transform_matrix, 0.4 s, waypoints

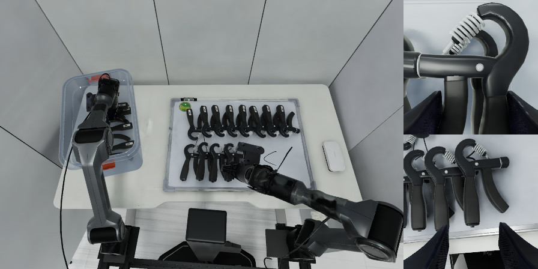R 206 -101 167, 43 14 -89, -11 -97 -20, 46. L 502 427 64, 15 31 -94, 96 16 21, 56. Camera -89 6 961, 47 2 -88, 3 -100 -1
right matrix: 0.896 -0.109 0.429 0.206 -0.185 -0.973 0.140 -0.101 0.403 -0.205 -0.892 0.167; gripper: 0.046
left matrix: -0.214 0.964 0.155 0.502 0.938 0.159 0.309 0.427 0.273 0.211 -0.938 0.064; gripper: 0.056

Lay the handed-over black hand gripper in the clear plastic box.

right matrix: 0.892 -0.100 0.441 0.207 -0.182 -0.972 0.149 -0.099 0.414 -0.213 -0.885 0.166
left matrix: -0.214 0.961 0.177 0.507 0.939 0.153 0.307 0.429 0.268 0.232 -0.935 0.045; gripper: 0.015
